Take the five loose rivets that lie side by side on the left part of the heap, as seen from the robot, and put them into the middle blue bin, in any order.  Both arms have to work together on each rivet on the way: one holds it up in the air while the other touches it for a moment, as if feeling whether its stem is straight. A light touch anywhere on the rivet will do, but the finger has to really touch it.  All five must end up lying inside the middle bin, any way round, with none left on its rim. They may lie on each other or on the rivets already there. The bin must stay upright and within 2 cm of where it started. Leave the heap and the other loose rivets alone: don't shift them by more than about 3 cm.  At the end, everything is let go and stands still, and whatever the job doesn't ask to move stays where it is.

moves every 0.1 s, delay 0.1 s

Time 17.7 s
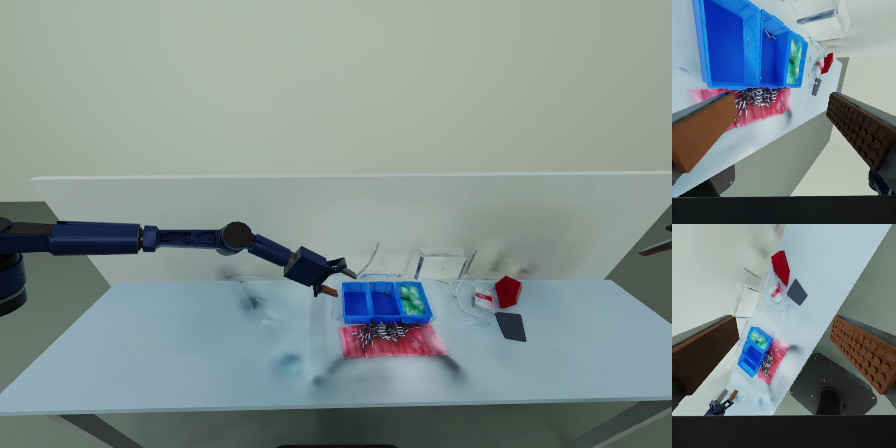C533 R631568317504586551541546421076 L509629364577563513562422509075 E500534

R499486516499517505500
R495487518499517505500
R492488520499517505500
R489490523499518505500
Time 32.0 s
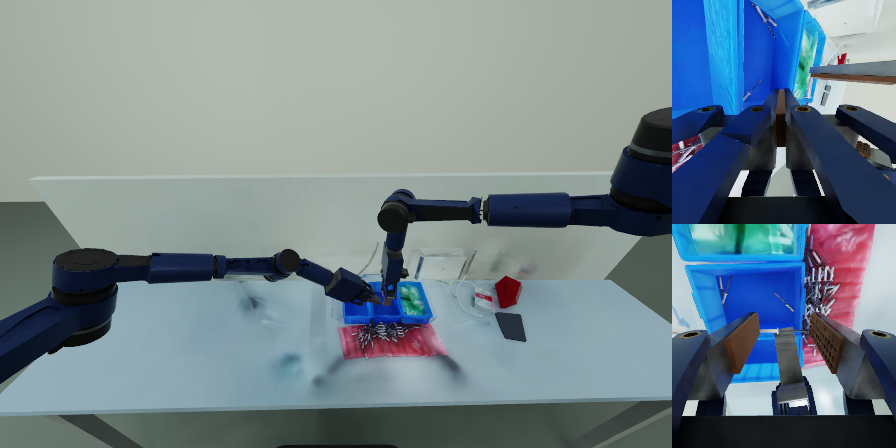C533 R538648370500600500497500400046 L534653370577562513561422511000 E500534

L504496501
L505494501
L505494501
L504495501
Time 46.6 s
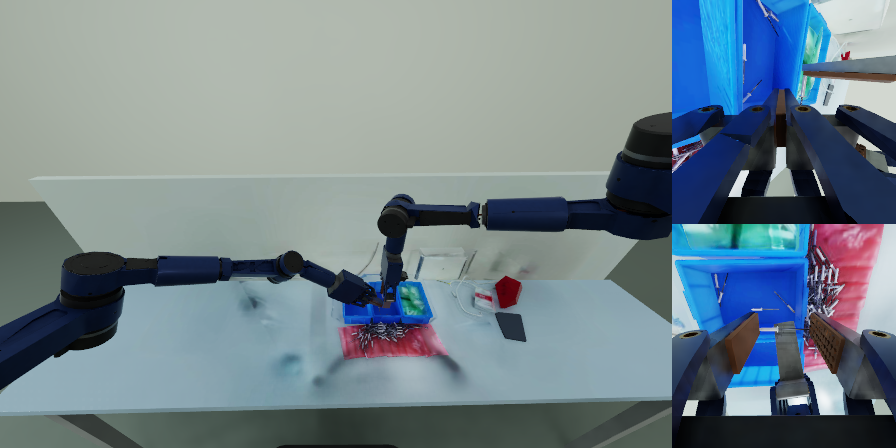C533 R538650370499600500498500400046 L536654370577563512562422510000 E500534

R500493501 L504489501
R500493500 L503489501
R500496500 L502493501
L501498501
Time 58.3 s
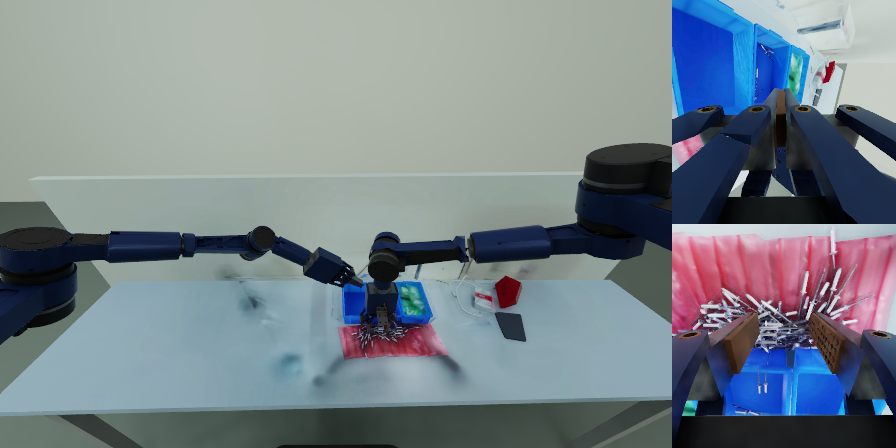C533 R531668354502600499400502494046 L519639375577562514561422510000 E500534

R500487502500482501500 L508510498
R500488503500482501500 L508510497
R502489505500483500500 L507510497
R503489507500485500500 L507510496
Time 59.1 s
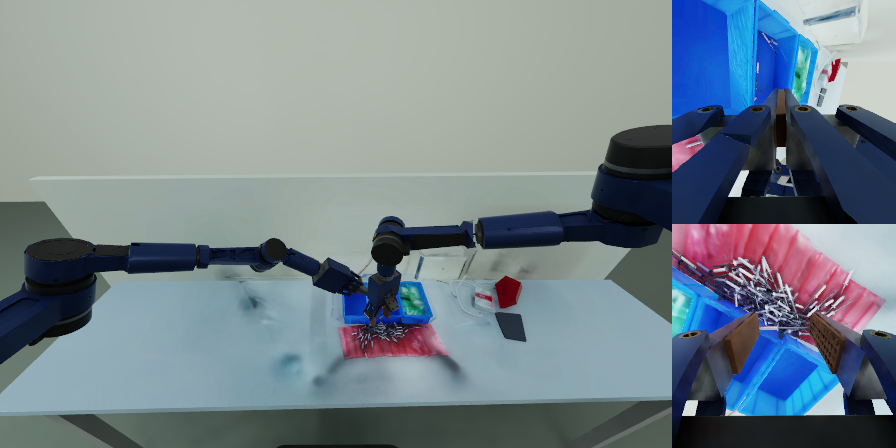C533 R533659358502600499418501443046 L526647373577562514561422511000 E500534

R503496508500483501500 L507509496
R503496509500483501500 L507509496
R504495508500483500500 L506508496
R504495508500483500500 L506508496
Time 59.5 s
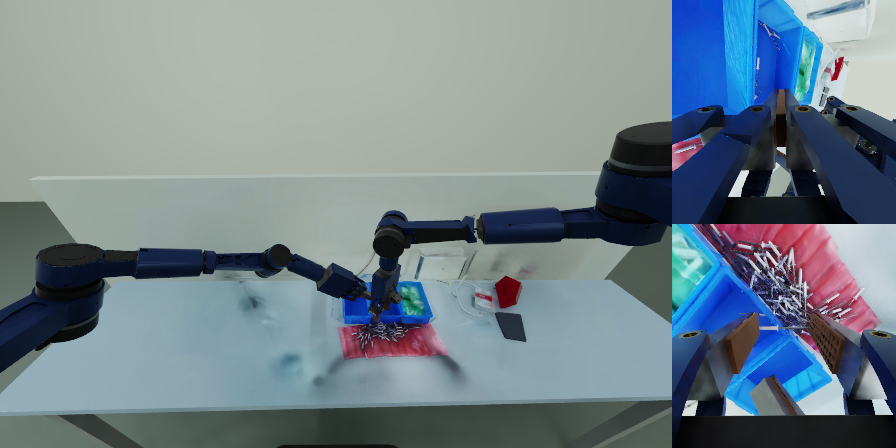C533 R535657361501600500437501423046 L529650372577562514561422511000 E500534

R503496508500483501500 L506508497
R503496508500483501500 L506508497
R504496508500483500500 L506507496
R504496508500483500500 L506507496
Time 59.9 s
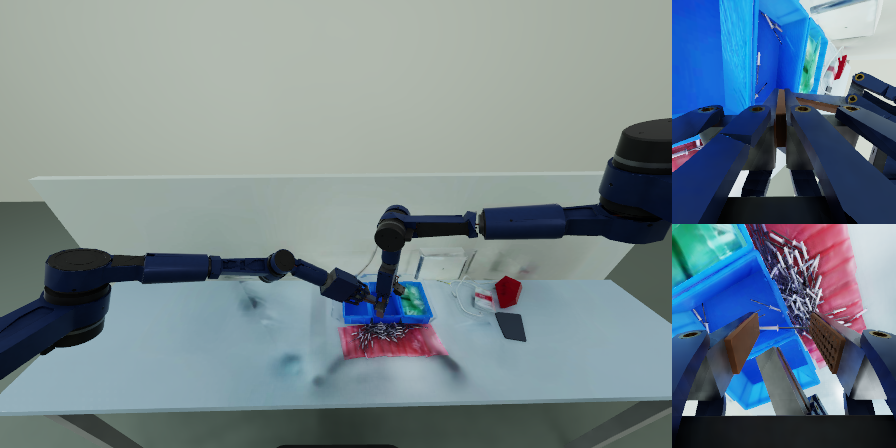C533 R536655365501600500460500408046 L531654370577562514561422511000 E500534

R503495508500483501500 L506506498
R503495508500483501500 L506505499
R504496509501483500500 L506505500
R503496508500484500500 L506505500
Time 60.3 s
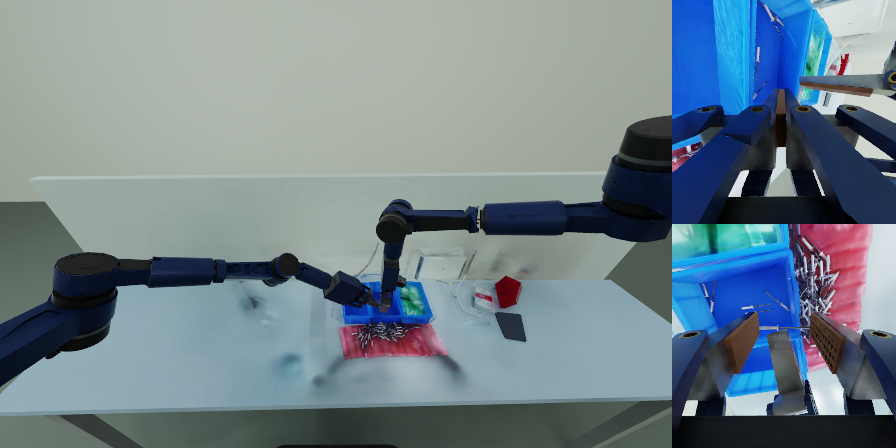C533 R537653368500600500487500401046 L533656370577562514561422510000 E500534

R502498504500491500500 L504503499
R501496502 L503496500
R500494500 L504490501
R500493500 L504488501
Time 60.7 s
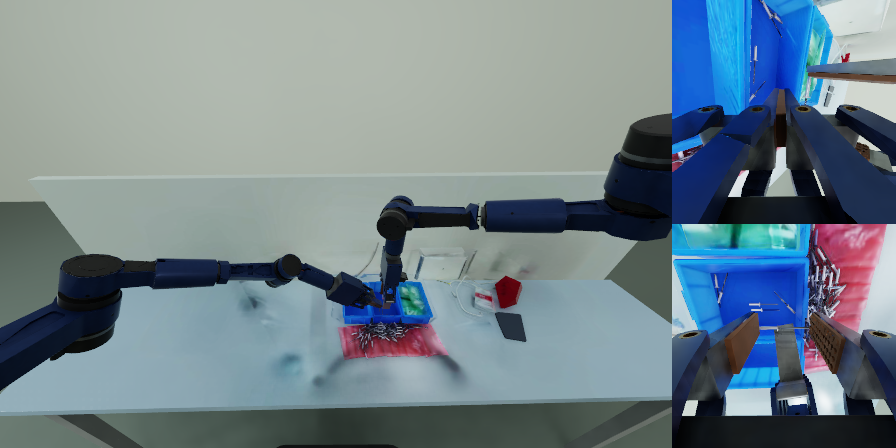C533 R538652370500600501498501400046 L535656370577562514561422510000 E500534

R500493500 L504488500
R500493501 L504488500
R500493501 L504489501
R500496500 L502494501
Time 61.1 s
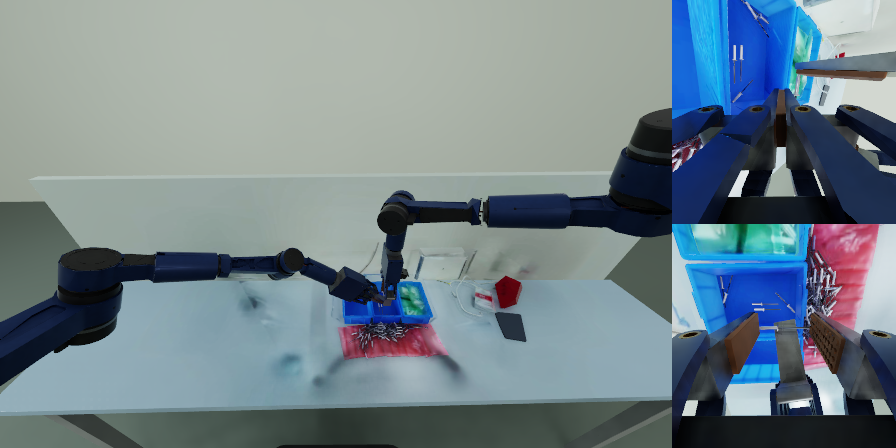C533 R539648370500600501498501400046 L537651370577562513562422510000 E500534

hold
hold
hold
L502499500
L502499500
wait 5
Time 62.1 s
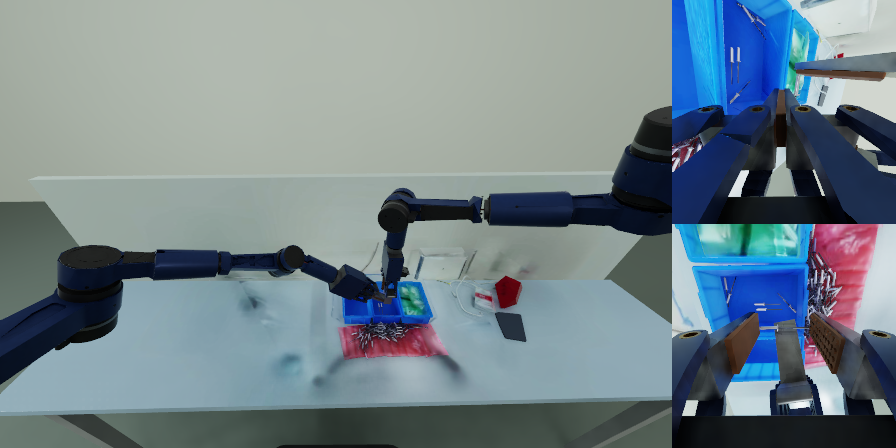C533 R539647371500600501498501400046 L537650371577563514562422510000 E500534

L495500500
L490500499
L489498499
L490495500500501501500
R501504503 L490494501
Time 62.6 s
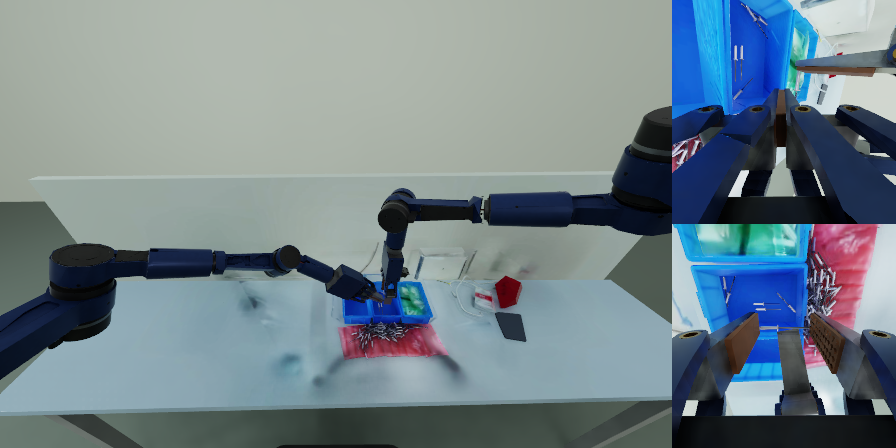C533 R539647371500600501498501400046 L534649370577562513562422510000 E500534

R503508506 L490494501
R504510506 L489495501
R503511506 L489494501
R503510506 L489494501
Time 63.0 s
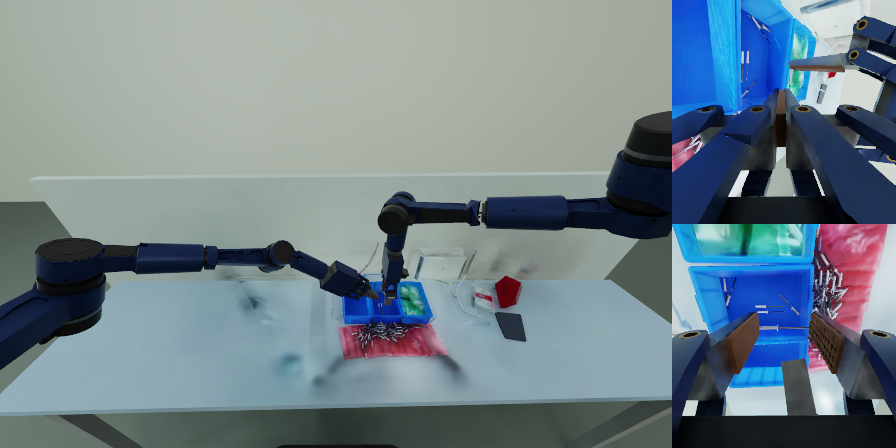C533 R540651372500600501498501400046 L530646370577563513562422510000 E500534

R504510505 L490494501
R504510506 L494497500
R503510506
R503510505
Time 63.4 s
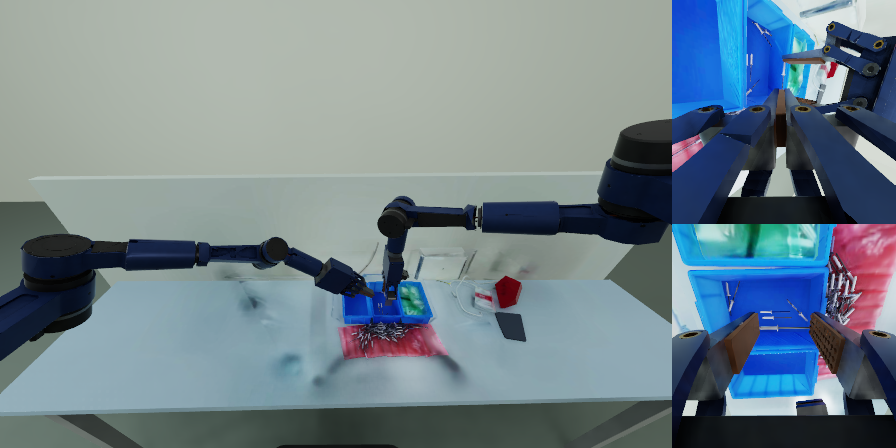C533 R541655375500600501498501400046 L527644370577563513562422510000 E500534

R503511505
R502512504
R502512503
R502512502
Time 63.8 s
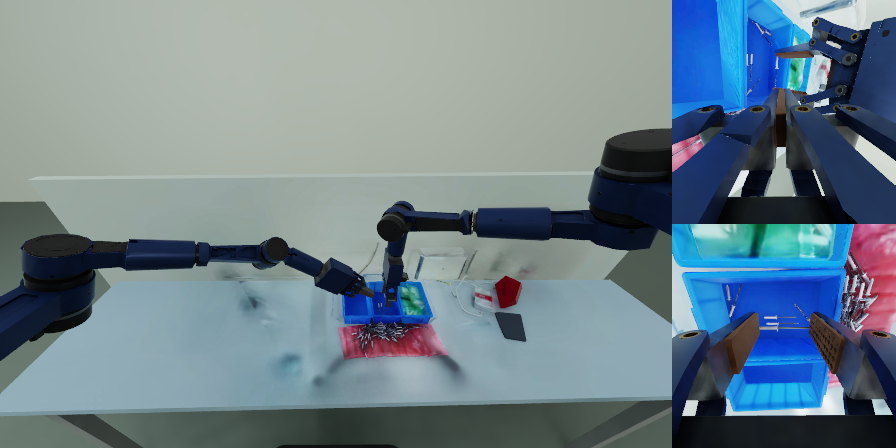C533 R542660377500600501498501400046 L527644370577563513562422510000 E500534

R501512502
R500512501
R500513499
R500513499
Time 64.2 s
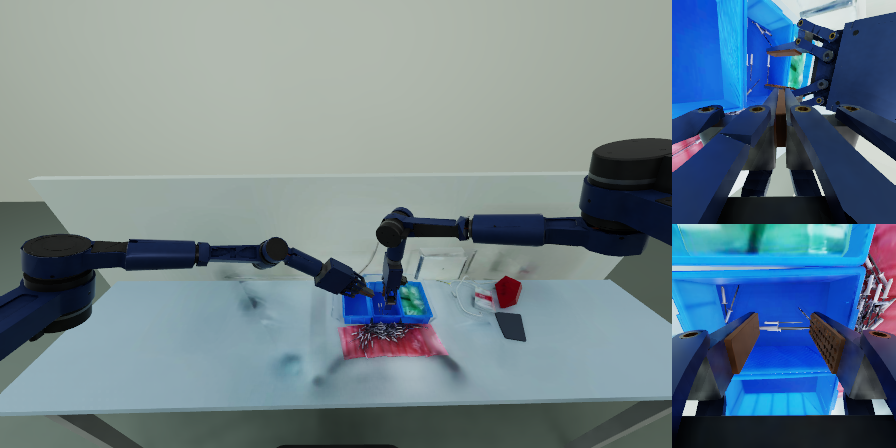C533 R542665378500600501498501400046 L527644370577563513562422510000 E500534

R500512500
R500512500
R500513499
R500510499
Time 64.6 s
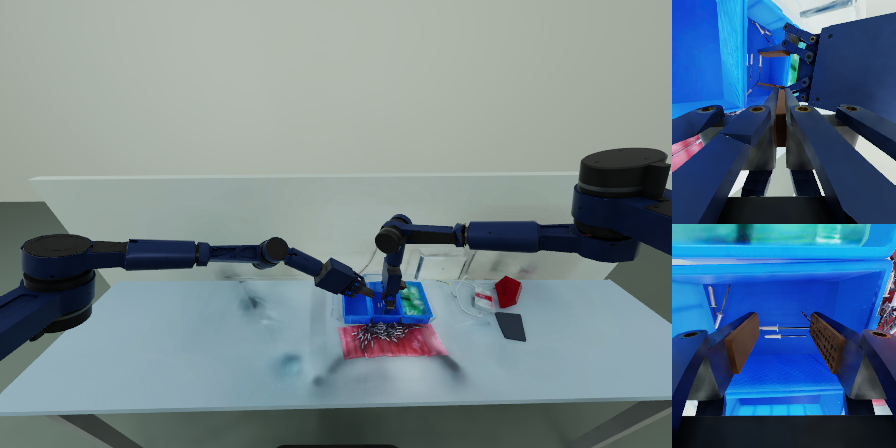C533 R542670378500600501498501400046 L527644370577563513562422510000 E500534

R500507500
R500503500500500501514
R500501500500500501511
R501500500500500500507
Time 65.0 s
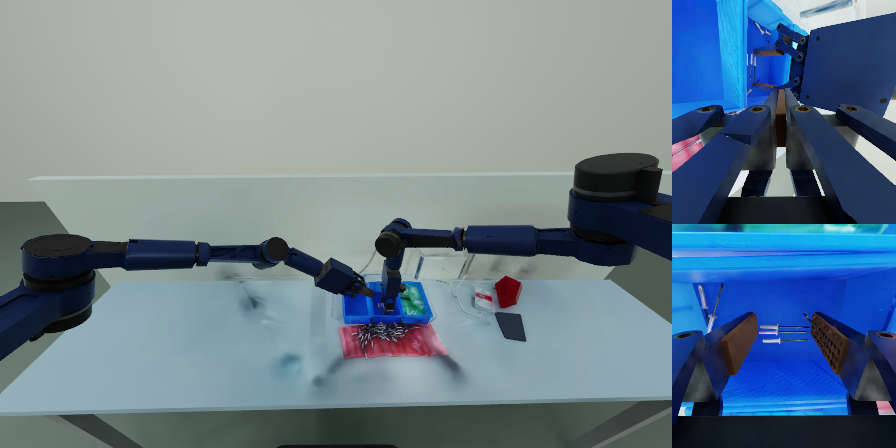C533 R542673378500600501498501400053 L527644370577563513562422510000 E500534

hold
hold
hold
R500495500 L497497502
R500490500 L493494504
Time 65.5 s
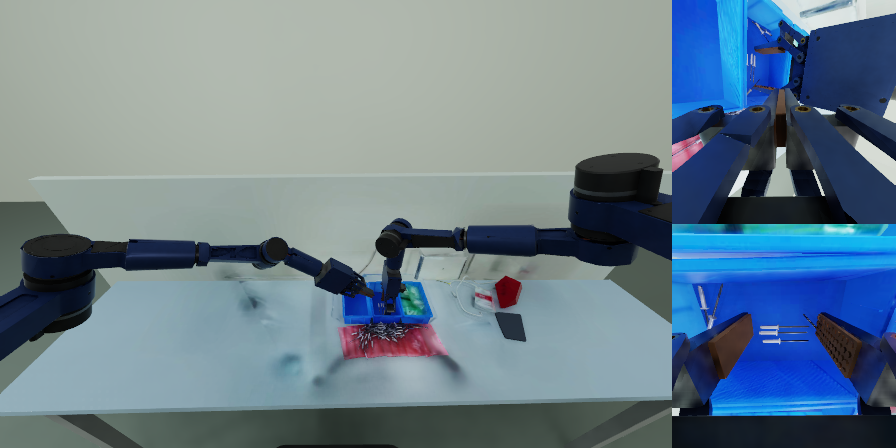C533 R542672378499600501498501400057 L527644370577563513562422510000 E500534

R500489501 L491493505
R500489501 L492494505
R500488500 L492494505
R500488500 L492493505
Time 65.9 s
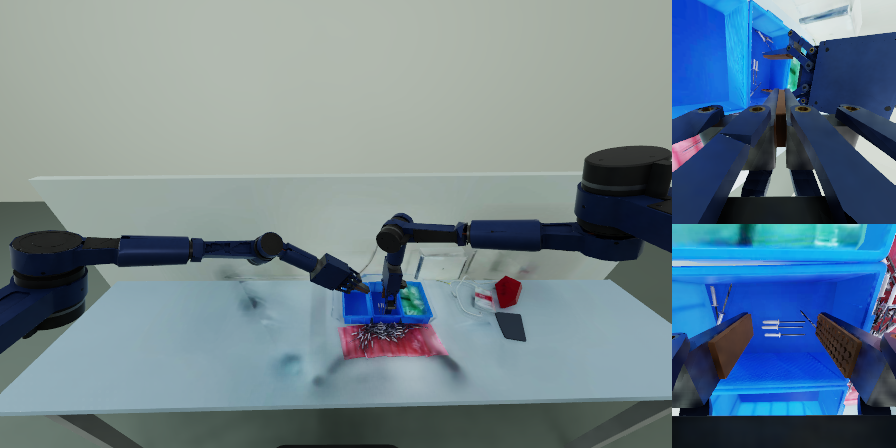C533 R542668378499600501498501400057 L523641372577563513562422510000 E500534

R500488501 L492493505
R500488501 L491493505
R500488501 L491493505
R500488501 L492493505
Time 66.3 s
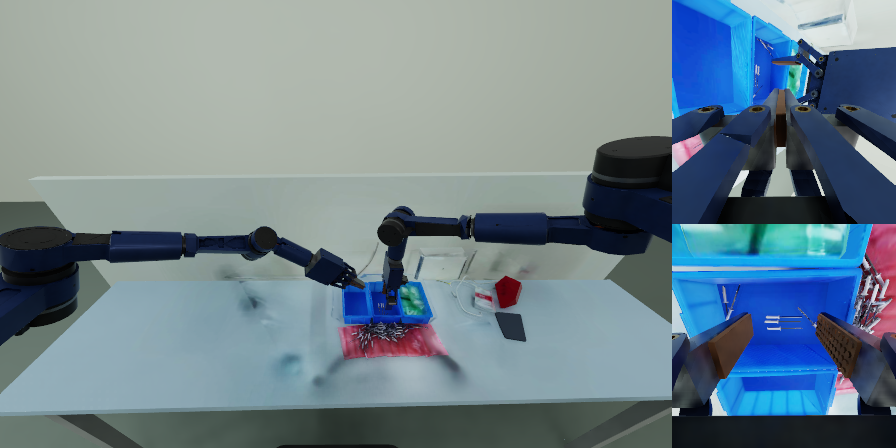C533 R542663378499600501498501400057 L520638374577563513562422510000 E500534

R500493501 L496496503
hold
hold
hold
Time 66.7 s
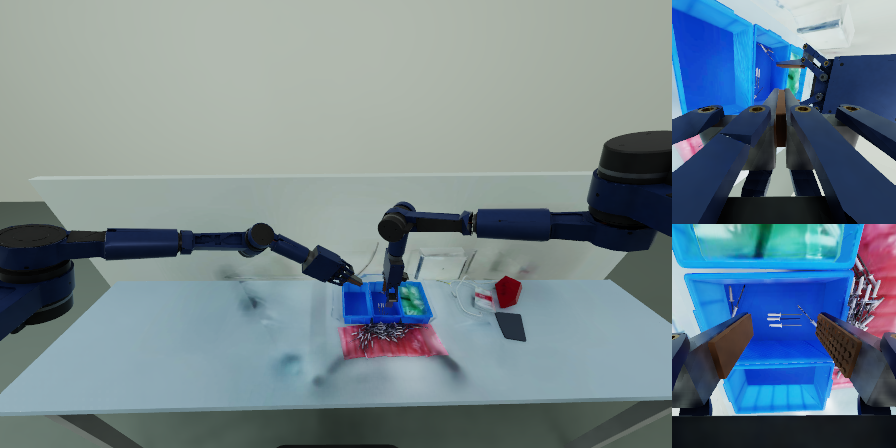C533 R542660378499600501498501400057 L518636375577563513562422510000 E500534

R498500495500508499500
R495500491500516499500
R494499490500516500500
R495499490500516500500
R495499490500517499500
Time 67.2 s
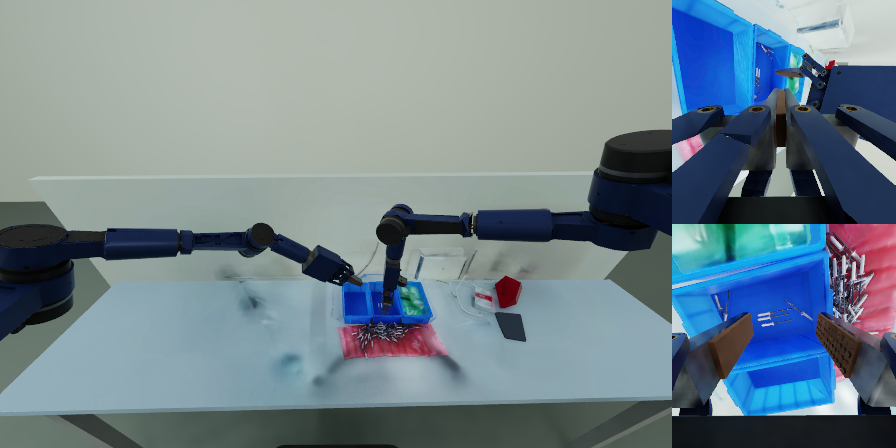C533 R541660374500600500475500403057 L518636375577563513562422510000 E500534

R495499490500517499500
R494499490500517500500
R495499490500517500500
R495498491500517499500
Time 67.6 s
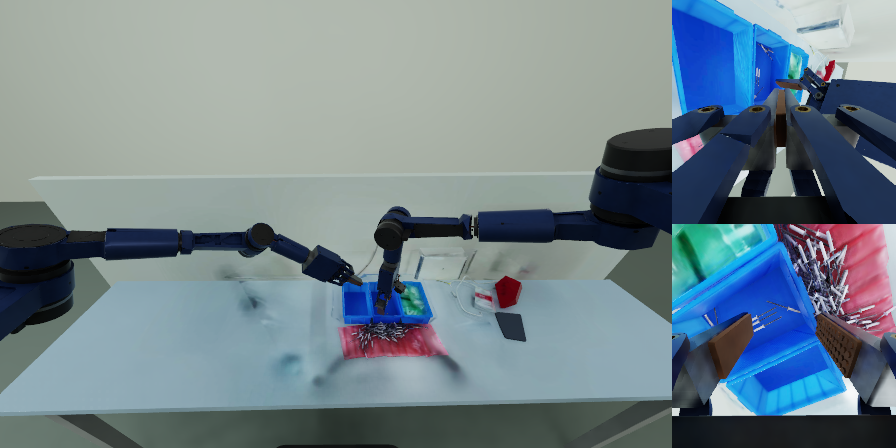C533 R538660370501600500450501414057 L518636375577563513562422510000 E500534

R495498491500517499500
R494499490501517500500
R494499490501517500500
R495499490500517499500
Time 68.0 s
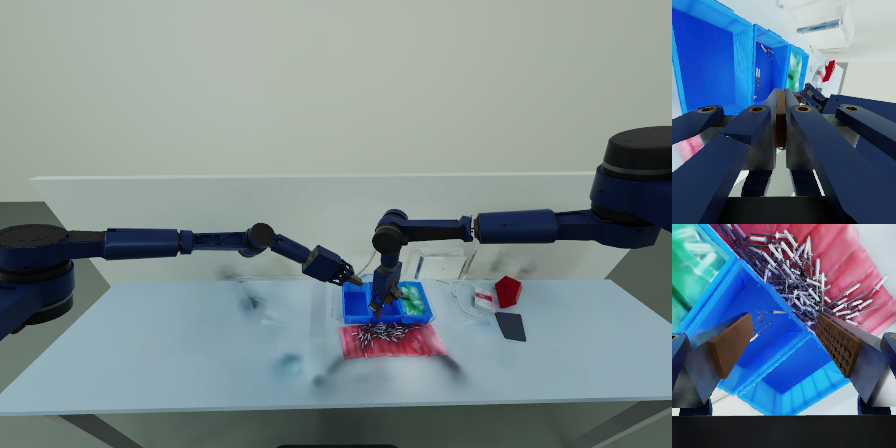C533 R536659365502600500425502434057 L518636375577563513562422510000 E500534

R495499490500517499500
R494499490500516500500
R495499490500517500500
R495500490500517499500
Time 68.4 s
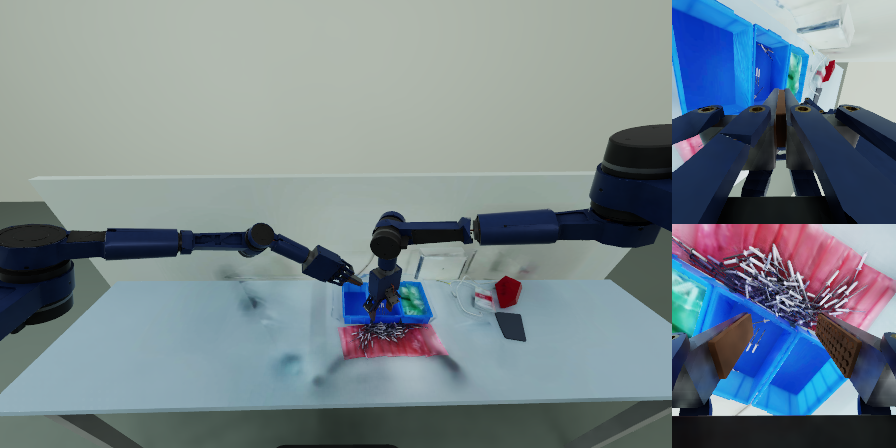C533 R534658361502600500411502453057 L518636375577563513562422510000 E500534

R495502491500516499500
R496502495500509500500
R498504496500508500500
R498506496500513500500
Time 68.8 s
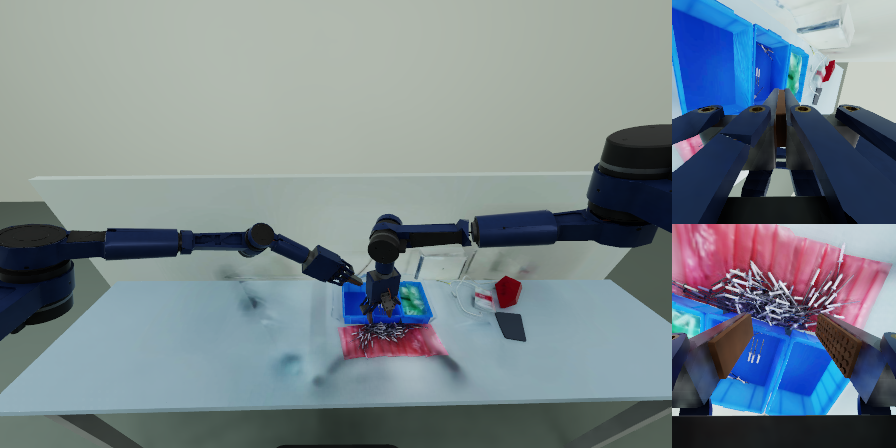C533 R533659358503600499404503473057 L518636375577563513562422510000 E500534

R498505497500510500500
R499506498500504500500
R500507499
R500507499
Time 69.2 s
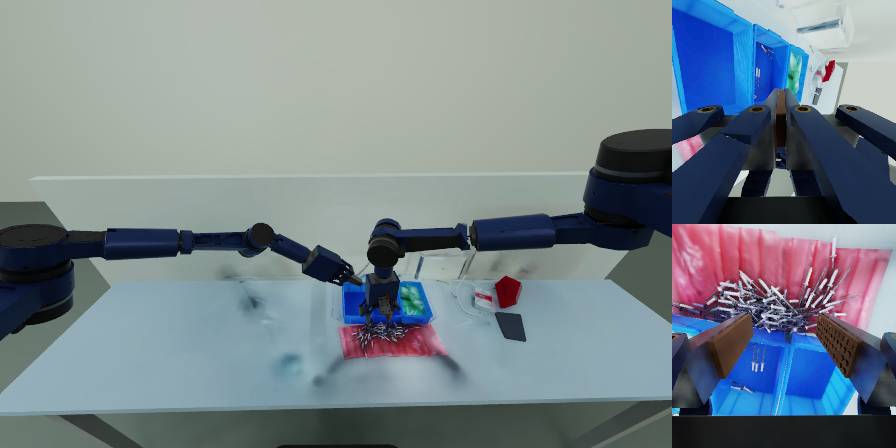C533 R532661357503600499401503484057 L518636375577563513562422510000 E500534

R499506499
R500505500
R500505500
R500505499500501500500
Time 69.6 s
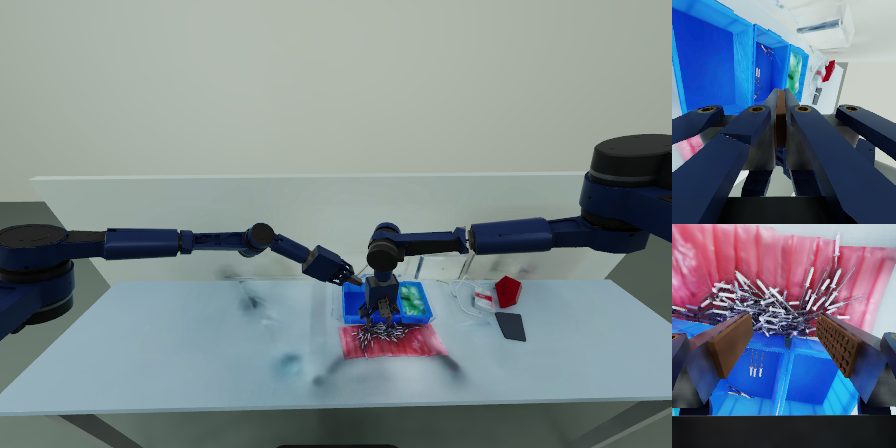C533 R532664357503600499401503484057 L518636375577563513562422510000 E500534

R500504499
R500504500
R500504500
R500503500500501499500
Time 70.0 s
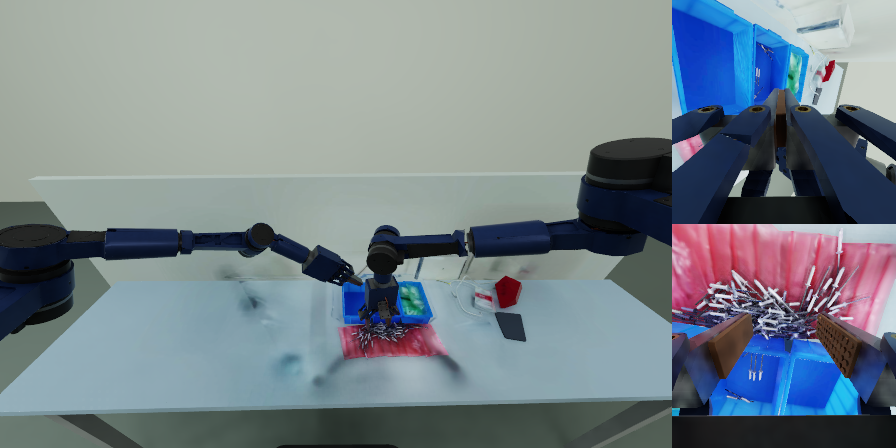C533 R532665357503600499401503485057 L518636375577563513562422510000 E500534

R500502500500502499500
R499502500500502500500
R500503500500502500500
R500503500500503500500
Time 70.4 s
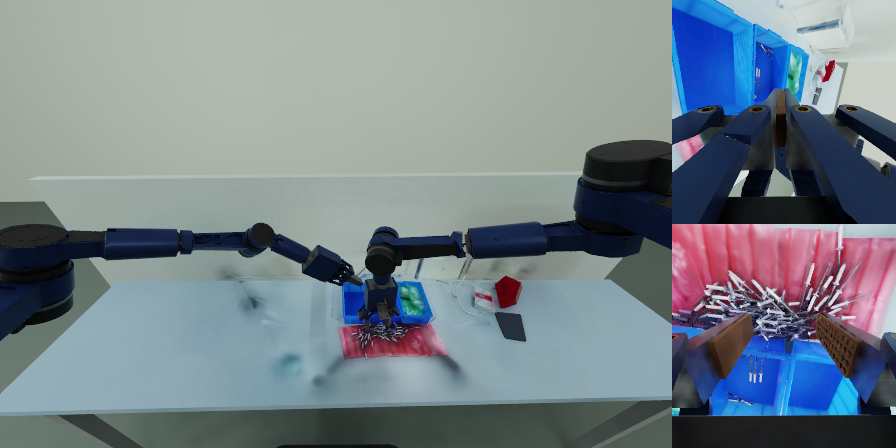C533 R532666357503600499401503487057 L518636375577563513562422510000 E500534

R500502499
R500502500500502500500
R500503500500503500500
R500503500
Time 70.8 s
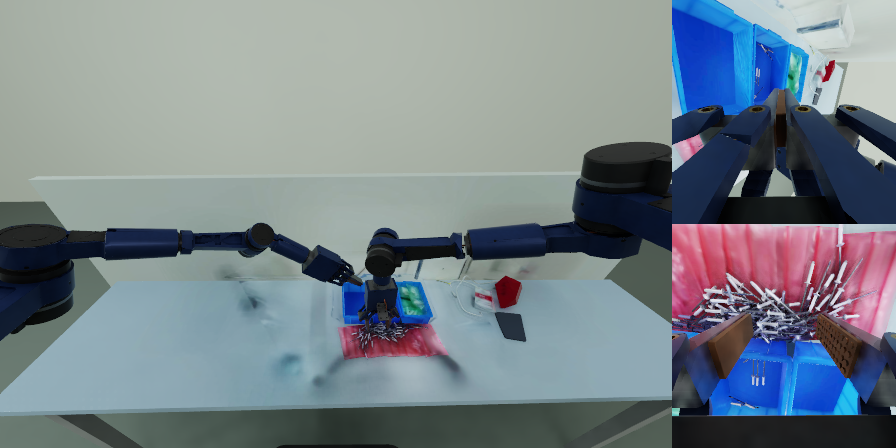C533 R532667357504600499400503491057 L518636375577563513562422510000 E500534

R499502500500502500500
R499502500500503500500
R500503500
hold
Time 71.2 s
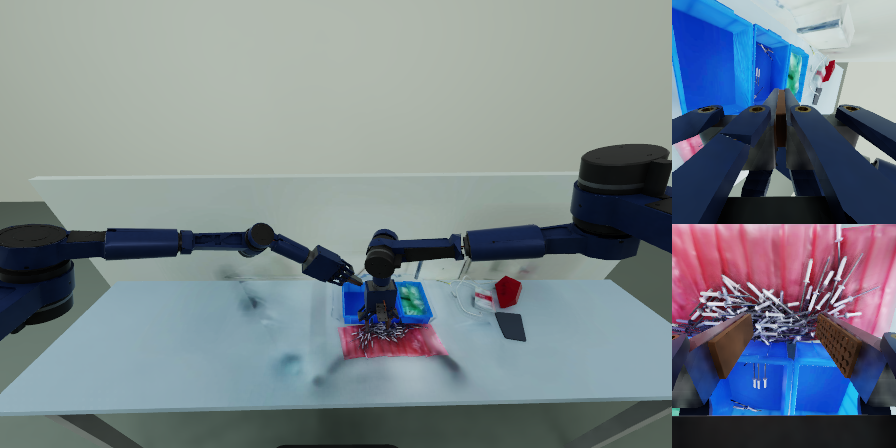C533 R532668357503600498400503495057 L518636375577563513562422510000 E500534

hold
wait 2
R499503500500502500500
R499505500
R499505499
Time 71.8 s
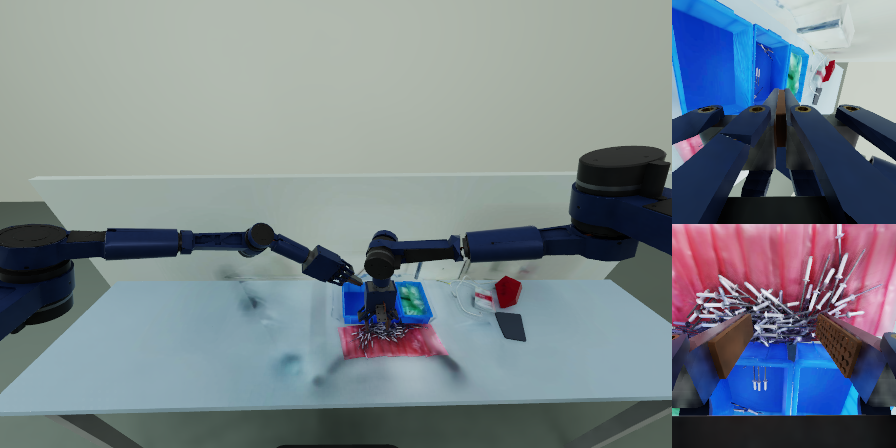C533 R532669357503600498400503497057 L518636375577563513562422510000 E500534

R500504499
R501503500500500501495
R501502500500501501495
R501501500500501500492
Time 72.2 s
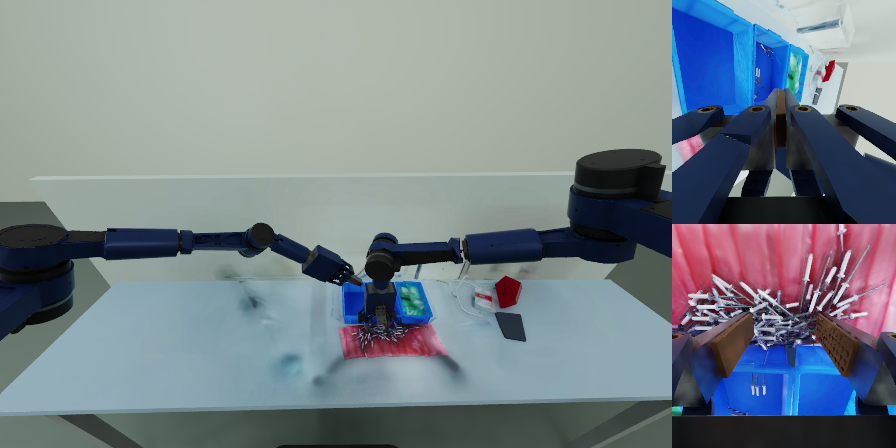C533 R532671357503600498400503497053 L518636375577563513562422510000 E500534

R499500500500500500492
R498500500500500500492
R499500500500500500492
R500500500500500500495
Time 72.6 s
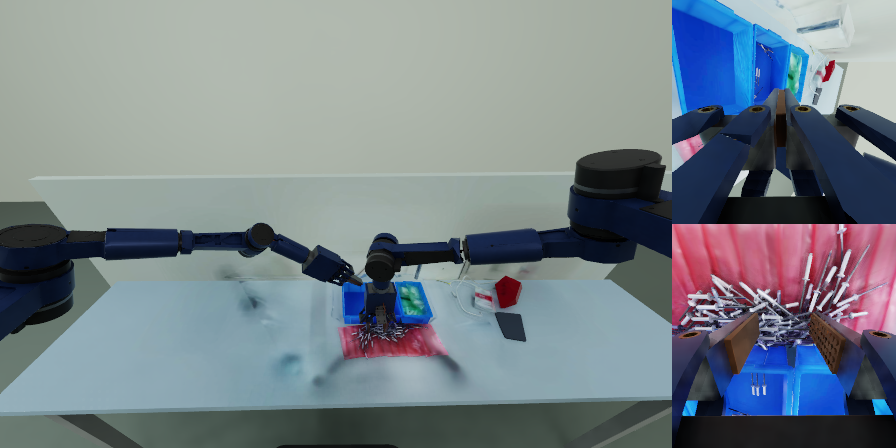C533 R531671357503600499400503497046 L518636375577563513562422510000 E500534

R500500500500500500495
R500500500500500500506
R501498500
R500496500
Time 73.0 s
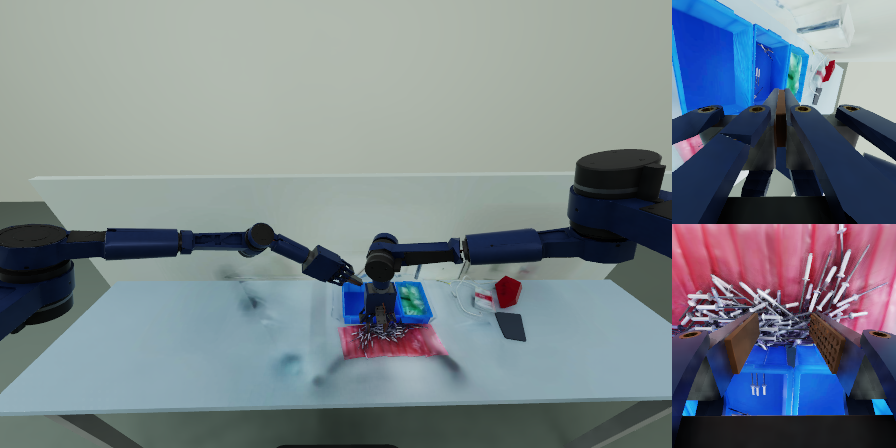C533 R531671357503600498400502497046 L518636375577563513562422510000 E500534

R500493500 L502505500
R500489500 L505509501
R500487501500491500500 L506509501
R500487501500483501500 L507509500
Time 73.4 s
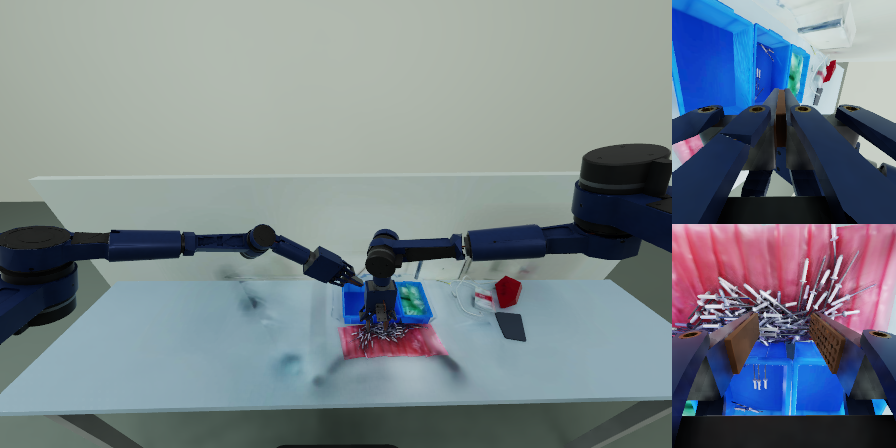C533 R531667357502600498400502495046 L519638375577563513562422510000 E500534

R500488500500489501500 L507509499
R500488500501496500500 L507509498
R501487501501498500500 L506509497
R501487502500498500500 L506509496
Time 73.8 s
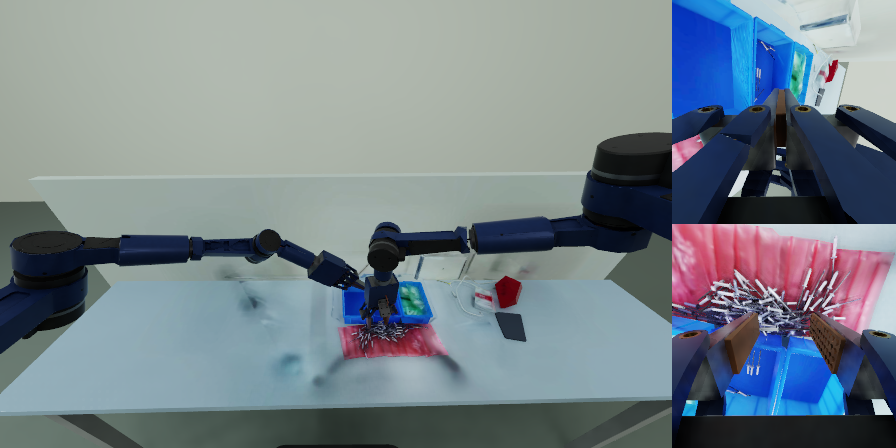C533 R531662357502600499402502481046 L522642375577563513562422510000 E500534

R501490503500491500500 L507508497
R501493504500484500500 L507508497
R502494505500483500500 L506508497
R502494504500483501500 L505508497
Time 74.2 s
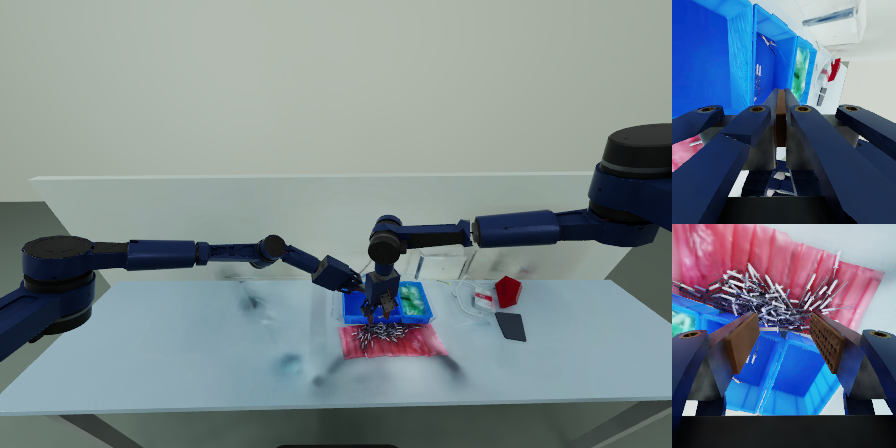C533 R532658357502600499407502464046 L525645374577563513562422510000 E500534

R503495505500484501500 L505508497
R504496507500484500500 L506508496
R503497507500483500500 L506508496
R503498507500483501500 L506507497
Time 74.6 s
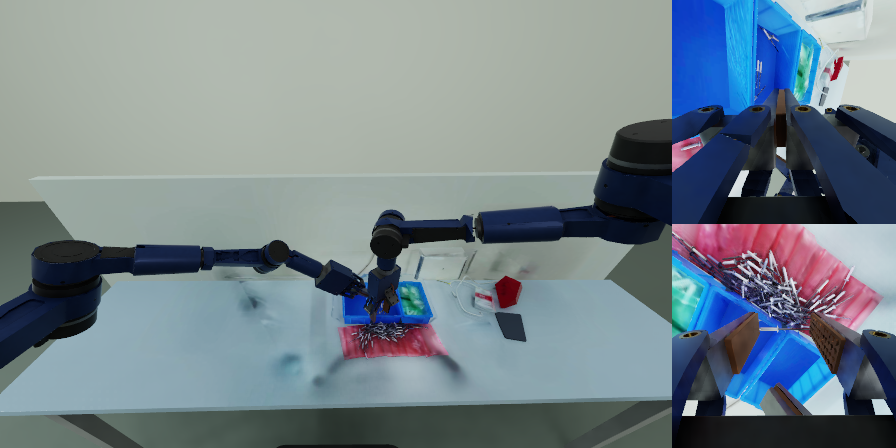C533 R533656360502600500420501441046 L527649372577563513562422510000 E500534

R504498506500484501500 L505507497
R504497507500484500500 L505507497
R504497507500483500500 L505507497
R503498506500484500500 L505507497
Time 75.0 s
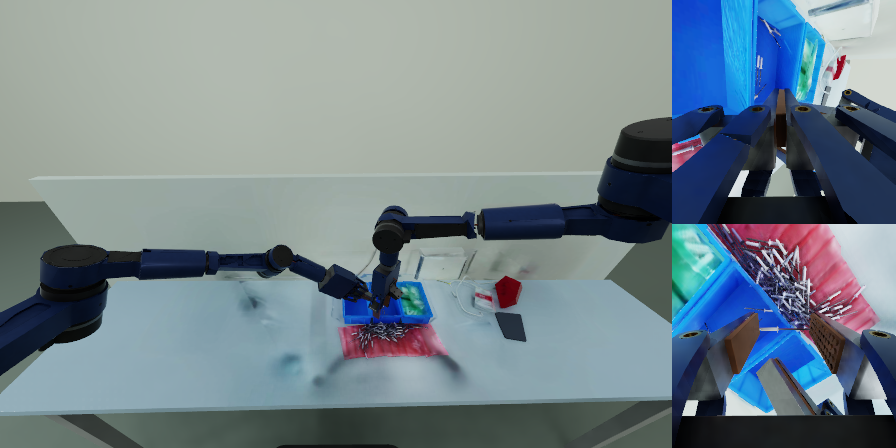C533 R535655363501600500438501421046 L530651371577563513562422510000 E500534

R504498507500484500500 L505507496
R504498507500483501500 L505506496
R503498506500484501500 L505506497
R503498507500484500500 L505506497
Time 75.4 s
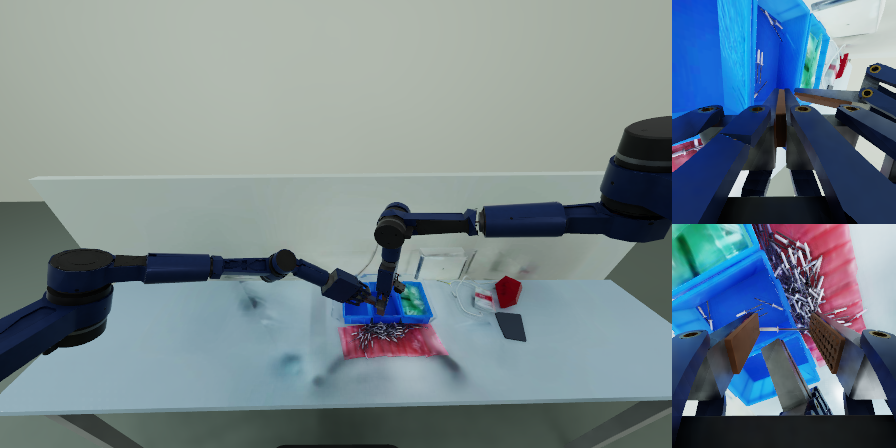C533 R536654366501600500461501408046 L532654370577563513562422510000 E500534

R504497507500483500500 L505505499
R504497507500484501500 L505504500
R504498507500484501500 L505504500
R504498507500483500500 L506505500
